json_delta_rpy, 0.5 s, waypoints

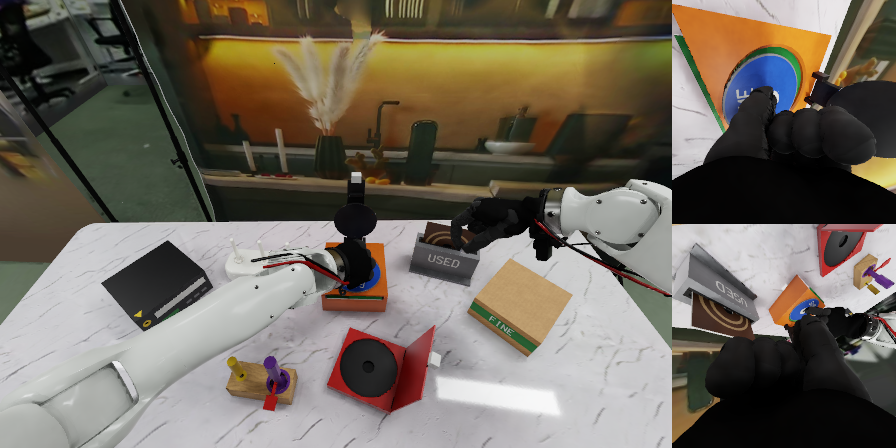R 474 -268 231, -38 80 -47, -91 -23 35, 0, tips 14 -142 183, 12 -160 185, 10 -130 121, 20 -128 110, 29 -125 98. L 510 -61 79, 20 16 -97, 70 -72 2, 0, tips -22 155 175, -28 169 177, -16 137 116, -2 136 108, 9 134 100. Camera 74 -30 702, 71 1 -71, -1 -100 -2

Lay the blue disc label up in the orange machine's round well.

{"right": {"position": {"x": 1.0, "y": 0.0, "z": 2.1}, "rotation": {"roll": 0.2, "pitch": -0.2, "yaw": 0.0}, "thumb": {"thumb_x": 0.0, "thumb_y": -0.1, "thumb_z": 0.0}, "index": {"index_x": -0.2, "index_y": -0.3, "index_z": 0.2}}, "left": {"position": {"x": 7.7, "y": 2.2, "z": -3.0}, "rotation": {"roll": 0.8, "pitch": 0.6, "yaw": -0.2}, "thumb": {"thumb_x": -0.3, "thumb_y": 0.3, "thumb_z": -0.1}, "index": {"index_x": -0.2, "index_y": 0.3, "index_z": 0.1}}}
